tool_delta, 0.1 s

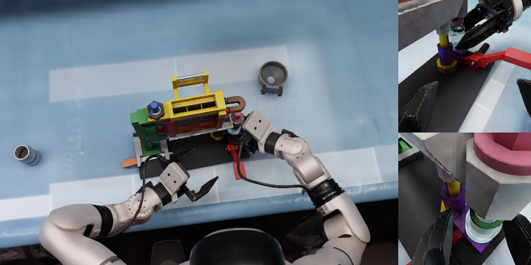R 82 898 271, -73 49 48, 55 0 84, 44. L 6 886 174, 74 32 58, 64 -9 -77, 81. Camera 952, 0 96 28, 100 0 0

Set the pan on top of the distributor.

R498503498499500500502 L500500500500500500501
